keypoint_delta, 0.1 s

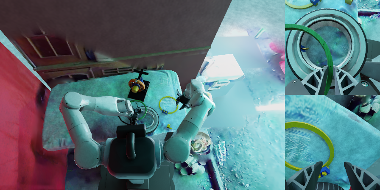R 291 1243 610, -30 94 -16, 48 0 -88, 42. L -40 1208 491, 34 94 5, 17 0 -99, 8. Camera 1320, 0 86 50, 100 0 0

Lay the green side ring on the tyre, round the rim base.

R500500500502500496498500504 L510499489498500506502500490
